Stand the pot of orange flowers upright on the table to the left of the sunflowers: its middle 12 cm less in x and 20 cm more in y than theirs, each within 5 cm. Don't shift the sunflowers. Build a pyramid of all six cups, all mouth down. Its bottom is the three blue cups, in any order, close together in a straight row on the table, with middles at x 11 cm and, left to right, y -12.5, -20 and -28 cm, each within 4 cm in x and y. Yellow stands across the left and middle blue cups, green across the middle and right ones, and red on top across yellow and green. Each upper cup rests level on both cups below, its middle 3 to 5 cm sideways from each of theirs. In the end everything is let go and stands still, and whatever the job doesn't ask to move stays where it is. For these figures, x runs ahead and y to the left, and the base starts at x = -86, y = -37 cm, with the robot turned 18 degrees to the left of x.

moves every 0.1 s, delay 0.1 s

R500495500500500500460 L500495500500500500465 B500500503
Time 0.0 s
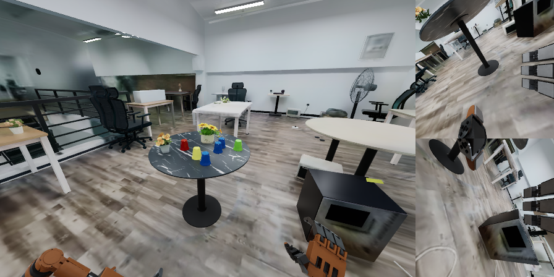C523 R609688361481578560402489483114e608649244 L406701339472528592596502529121e391648248 E500523

R499492499499500500460 L500489501500500500465
R500497498499500500506 L500493501500500499506
R500501498
R499503499 L501499502
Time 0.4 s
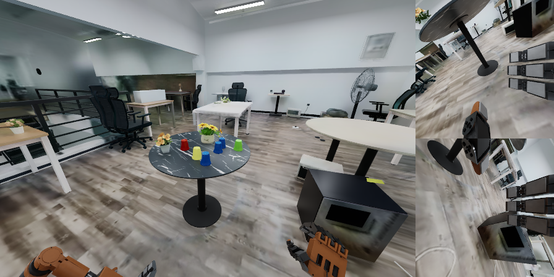C523 R609684361482578560402489484074e609649243 L406700338473529592596502528087e391648248 E500523

R499503499
R499503499
R499503499
hold
hold
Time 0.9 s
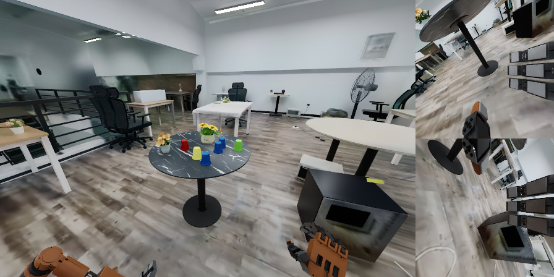C523 R609685361482578560402489484074e609649243 L406699339473528592596502528087e391648249 E500523

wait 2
L499495504501499500500e499500501
L497482516503498499500e494498509
L496463531505497498500e486494520
L494443544507496497500e478490530
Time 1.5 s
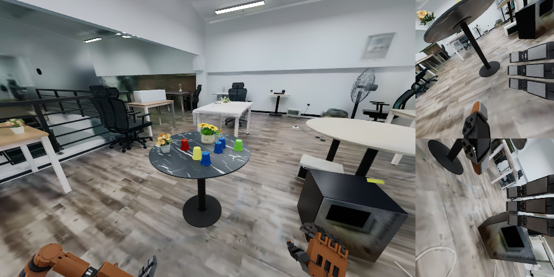C523 R609685361482578560402489484074e609649243 L404692345469526592595500532087e387646253 E500523

L494427550509496495500e473485537
L494413550510497494500e469479541
L495400545509497493500e466472545
L497393536508498492500e464466544
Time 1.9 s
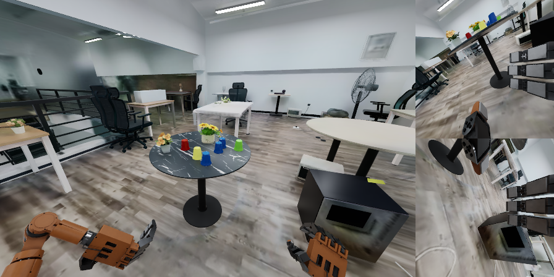C523 R609685361482578560402489484074e609649243 L402657365465518592592487537087e375637269 E500523

L498388525508500492500e462459543
L498389511506501493500e462454538
L499394497504502494500e464450533
L499404486502503495500e467450525
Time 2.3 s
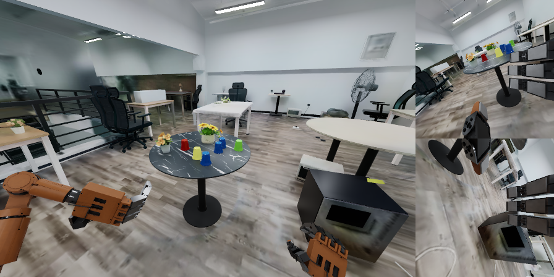C523 R609685361482578560402489484074e609649243 L401611371467515593590475536087e360620284 E500523

L499413477501503496500e469450519
L499427472500503497500e473455512
L498442469498503498500e476459506
L497455471498503499500e481467503
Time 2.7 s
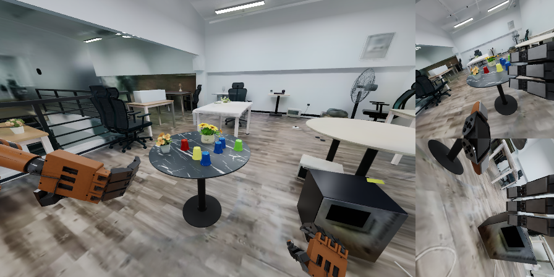C523 R609685361482578560402489484074e609649243 L401580359471519594590471533087e349602291 E500523

L498467477e487475501
L498481487e492486500
L500494495e497495500
hold
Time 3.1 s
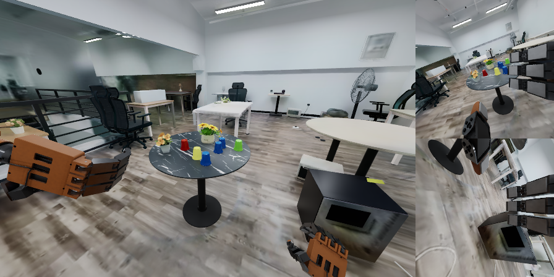C523 R609685361482578560402489484074e609649243 L400571353473519594590471532087e345594291 E500523

hold
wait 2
R500498502e500500501
R500492507500502500500e498500505
R500484515501505501500e495500510
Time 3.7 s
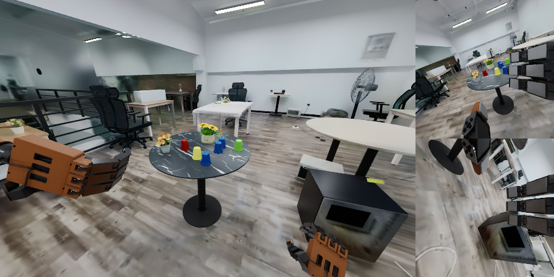C523 R609684362483579559402490485074e608649244 L400571353473519594590471532087e344593291 E500523

R500476521501507502500e492499515
R499468526500508502500e490498518
R499461529500509503500e488497522
R498453532500510505500e486496526
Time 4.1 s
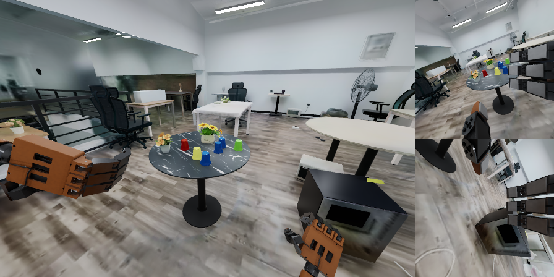C523 R609671372488578561401487497074e604648251 L400571353473519594590471532087e344593291 E500523

R499448531500510505500e485494528
R499444529500510506500e484492529
R499441526499509506500e484490530
R499438522498508507500e484489530
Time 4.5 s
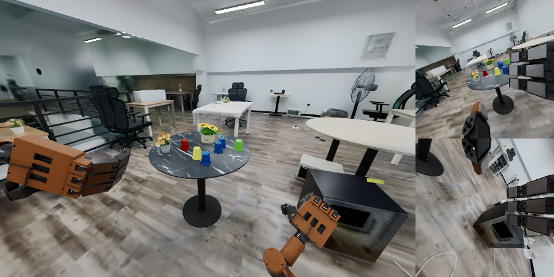C523 R609648384492579561403480513074e598645263 L400571353473519594590471532087e344593291 E500523

R499435519498507507500e483487530
R500435514498506507500e483485530
R500436509498505507500e483484528
R500439505498503507500e484484526
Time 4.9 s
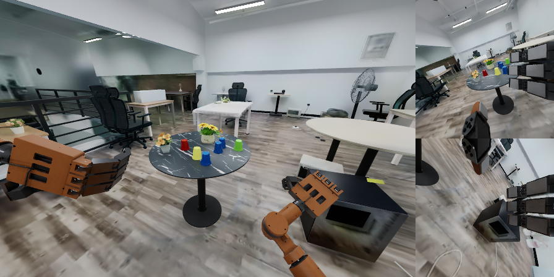C522 R611619390491581558407471525074e591636276 L401568356474519595591471531087e345591295 E500523

R501443501498502506500e486484523
R502448497498502505500e487484521
R502455495498501504500e489485518
R502462495499500504500e491487515
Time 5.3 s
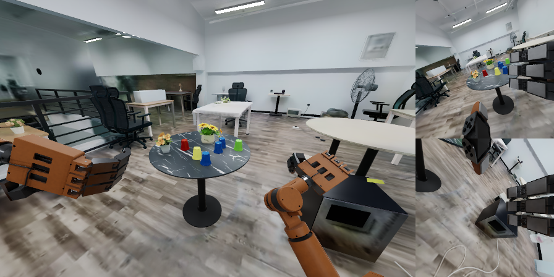C522 R612597389486582555411466529074e586630285 L401568356474519595591471531087e345591295 E500523

R502470495500500503500e492490511
R502478496500500502500e494492508
R501488497e497495505
R500496499e499498502
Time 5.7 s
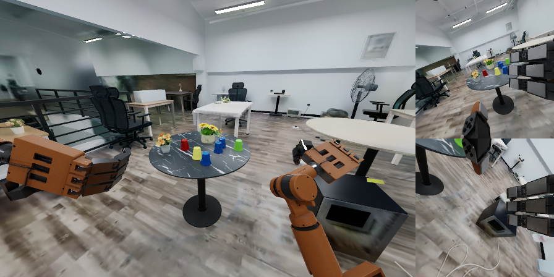C522 R613587387484582555412463529074e583626289 L401568356474519595591471531087e345591295 E500523

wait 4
B503504500
B507507500
B510511500
B513513500
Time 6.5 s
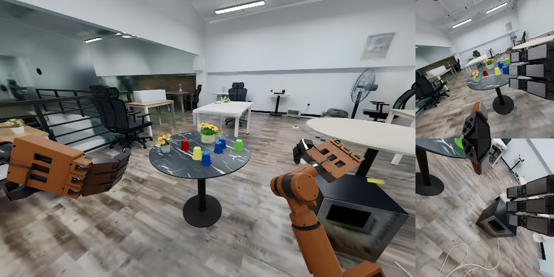C522 R611590388483582554411463528074e583628290 L400570355473519594590471532087e344593293 E500523

B514514500
B514514500
B514514500
B514514499
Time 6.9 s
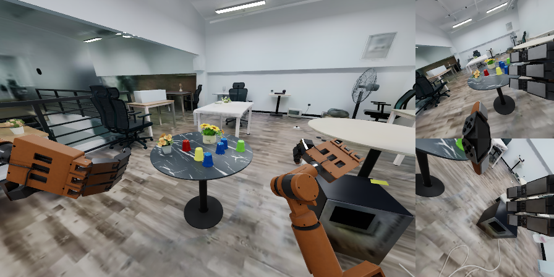C522 R607584385483582555412463528074e578623287 L395565353473519594590471531087e339588292 E500523

B514514499
B515514500
B515514500
B515514500
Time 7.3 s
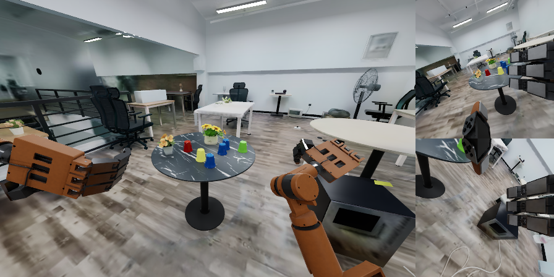C522 R607588385483582555412463529074e577626287 L396568355474519595591471531087e339591294 E500523

B514514500
B514513500
B514513500
B514513500
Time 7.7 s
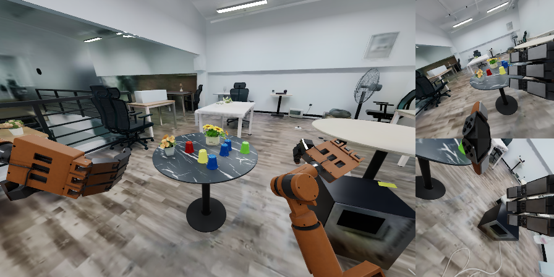C522 R610584388483582554411463528074e582623290 L399565355473519594590471532087e343587293 E500523

B514514500
B514514500
B514514500
B514514500
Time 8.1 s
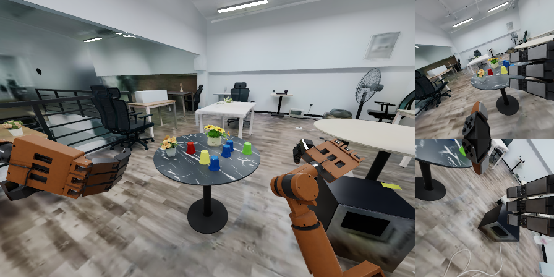C522 R612587387483582555412463529074e582625289 L400568356474519595591471531087e344590295 E500523

B514514500
B515514500
B515514500
B515514500
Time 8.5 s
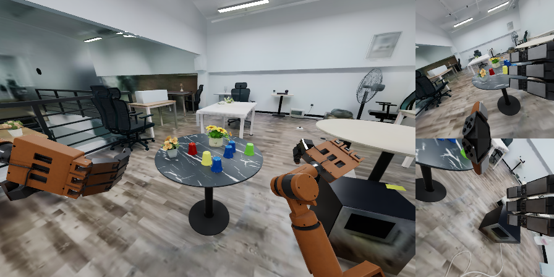C522 R613587385483582555412463529074e583626287 L401568354474519595591471531087e345590293 E500523

B514514500
B514514500
B514514500
B514514500
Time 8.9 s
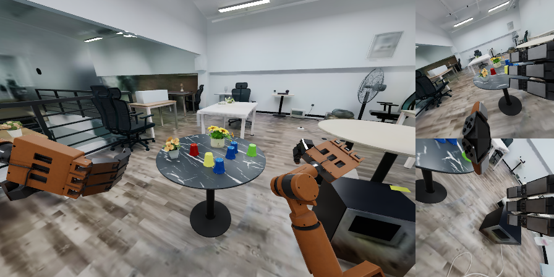C522 R614586389483582555412463529074e584625290 L402567357474519595590471531087e346589296 E500523

B514514500
B514514500
B514514499
B514514499
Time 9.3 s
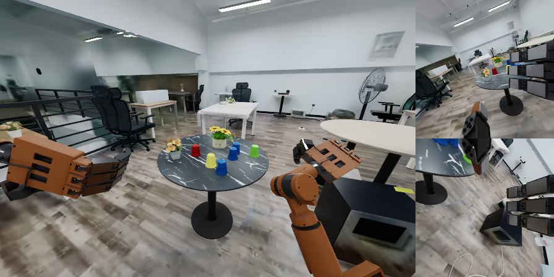C523 R610588386483582555412463528074e581626288 L399568354473519594590471532087e342591292 E500523

B514514500
B515514500
B515514500
B515514500
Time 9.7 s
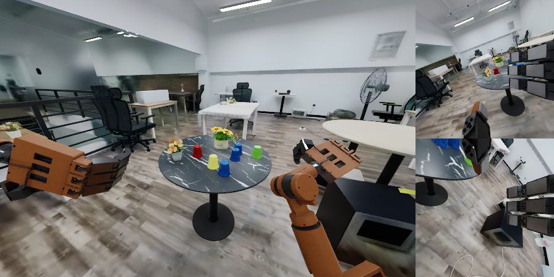C523 R609590387483582555412463529074e579628289 L397571357474519595591471531087e341593296 E500523

B514514500
B514514500
B514514500
B514514500
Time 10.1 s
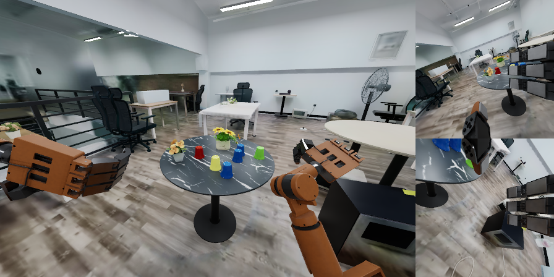C522 R609586388484582555412463529074e579624290 L397567357474519595591471531087e341589297 E500523

B514514500
B514514500
B514514500
B514514500
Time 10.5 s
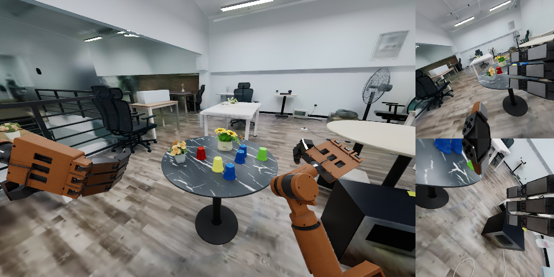C523 R609588389483582555412463529074e580626291 L398569358474519594590471531087e341591296 E500523

B515514500
B515513500
B515513500
B514514500
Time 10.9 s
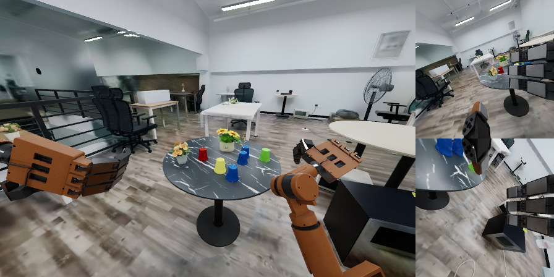C522 R612583391483582555412463529074e583621293 L401564359474519594590471531087e344586298 E500523

B514514500
B514514499
B514514500
B514514500
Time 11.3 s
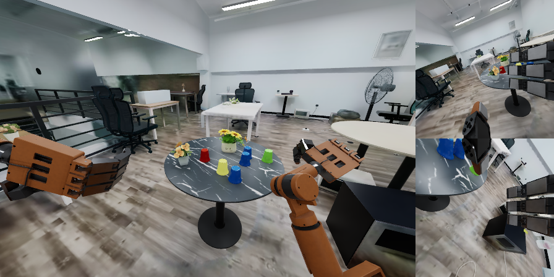C523 R613584390483582554411463528074e584622291 L402565356473519594590471532087e346587294 E500523

B514514500
B514514500
B514514500
B514514500
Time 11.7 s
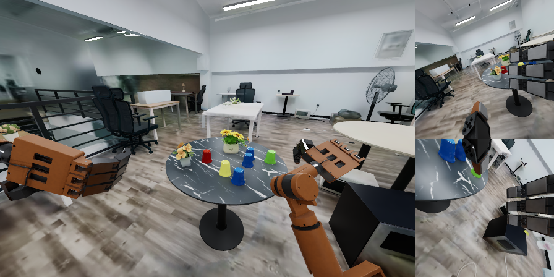C523 R610588389483582555412463528074e581627290 L399569356473519594590471532087e343591294 E500523

B514514500
B515514500
B515514500
B515514500
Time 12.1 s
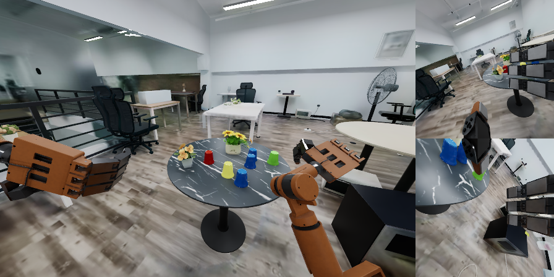C522 R611589387484582555412463530074e580628289 L399570358475519595591471530087e342592297 E500523

B514514500
B514514500
B514514500
B514514499
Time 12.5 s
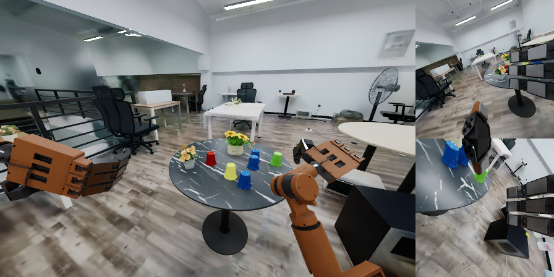C522 R607587390483582555412463528074e578626292 L396568358473519594590471531087e340591296 E500523

B514514500
B514514500
B514514500
B514513500
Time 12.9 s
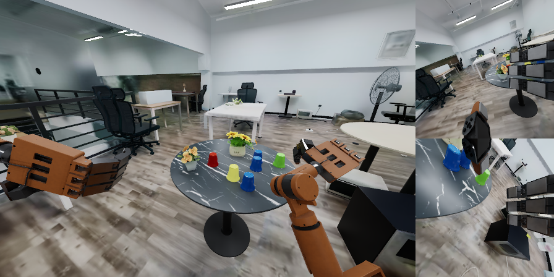C523 R610587386483582555412463529074e580626288 L398568355474519595591471531087e341590294 E500523

B514513499
B515514500
B515514500
B515514500
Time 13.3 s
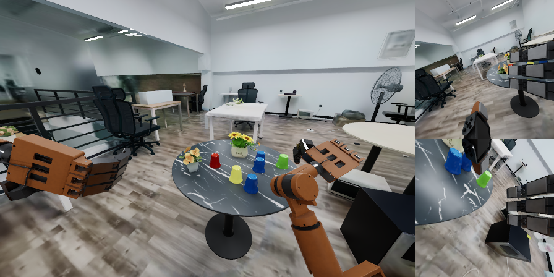C523 R610587391483582555412463529074e580626293 L398568361474519595591471531087e342590299 E500523

B514514500
B514514500
B514514500
B514514499
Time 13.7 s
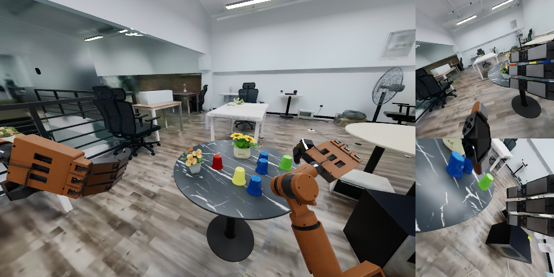C522 R611589390483582555412463529074e581628292 L399570359474519595590471531087e343592298 E500523

B514514499
B514514500
B514514500
B514514500
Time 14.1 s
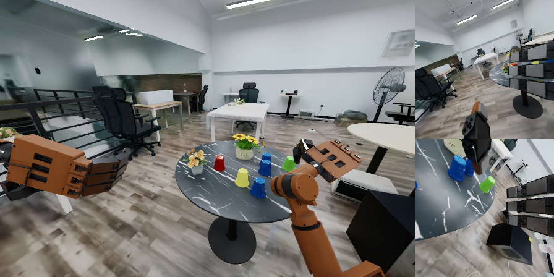C522 R609590391483582555412463529074e580628293 L398571359474519595590471531087e341593298 E500523

B515514500
B515514500
B515514500
B514514500
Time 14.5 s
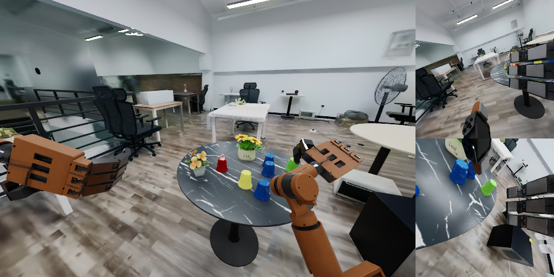C522 R608588388483582554411463528074e580627290 L397569354473519594590471532087e342591292 E500523

B514514500
B514514500
B514514500
B514514500
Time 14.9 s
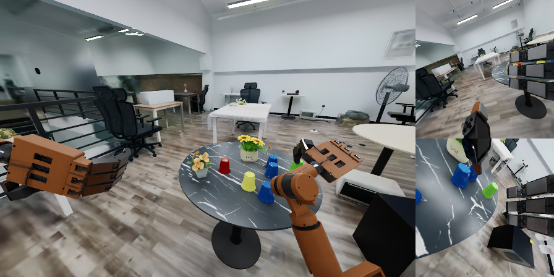C522 R612587384483582554412463528074e584626285 L401568351473519594590471532087e345590289 E500523

B514514499
B514513500
B514513500
B514514500
